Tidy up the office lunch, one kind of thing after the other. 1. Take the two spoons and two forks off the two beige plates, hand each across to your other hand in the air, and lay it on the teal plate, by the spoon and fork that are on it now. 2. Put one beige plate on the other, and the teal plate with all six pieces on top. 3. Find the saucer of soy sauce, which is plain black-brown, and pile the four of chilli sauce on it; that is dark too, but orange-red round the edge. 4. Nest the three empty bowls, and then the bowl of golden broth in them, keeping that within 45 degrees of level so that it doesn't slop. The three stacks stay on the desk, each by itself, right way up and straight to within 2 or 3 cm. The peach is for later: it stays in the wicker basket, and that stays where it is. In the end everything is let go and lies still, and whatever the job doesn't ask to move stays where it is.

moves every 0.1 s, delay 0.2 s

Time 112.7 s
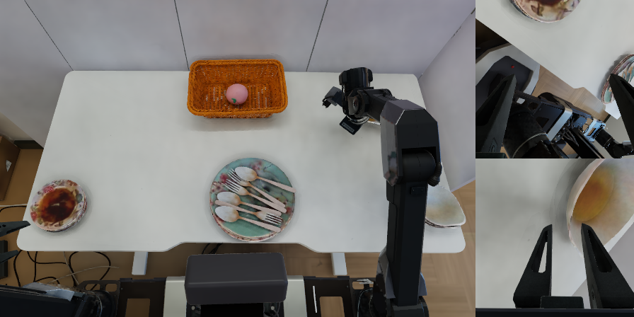C565 R592704380539583540557444560025 L382679284539579548550438561084

R504505503500501500477
R503501502500500500477
R502496501500500500490
R501496498
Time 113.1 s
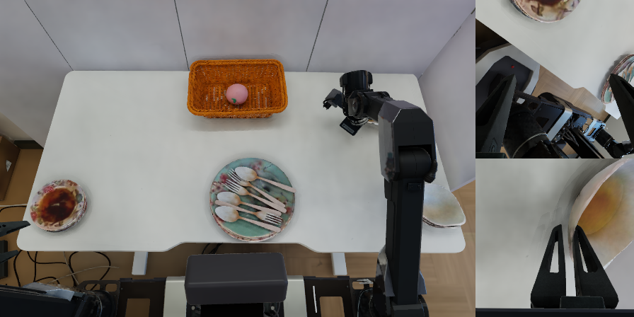C565 R593708383539583540557444560006 L382679284539579548550438561084

R502488499
R502482500
R505478493
R509473485501499500498
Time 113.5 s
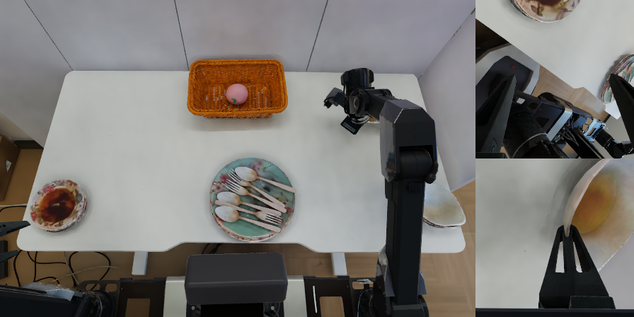C565 R593707381539584538557446561002 L382679284539579548550438561084

R514472471500498500499
R518474462499498500498
R521476452499497500499
R522477448500495500499
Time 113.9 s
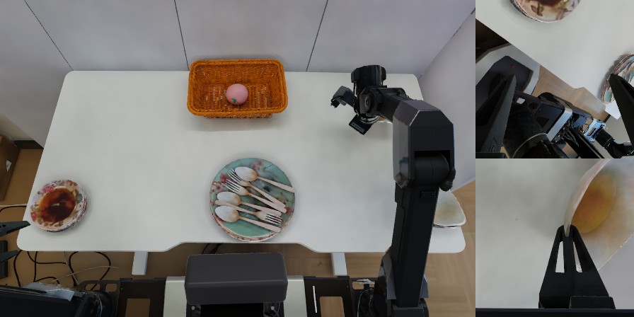C565 R596698375538584539556446563002 L382679284539579548550438561084

R524478442500494500498
R524480439500494500499
R525483436500493501499
R524485435501493501499
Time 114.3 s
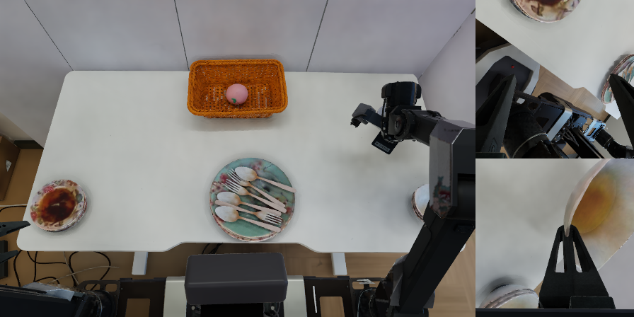C565 R604689357533585542550447569002 L382679284539579548550438561084

R524488434501495500499
R523491435501495499499
R521495437501497499499
R520497439502499500499
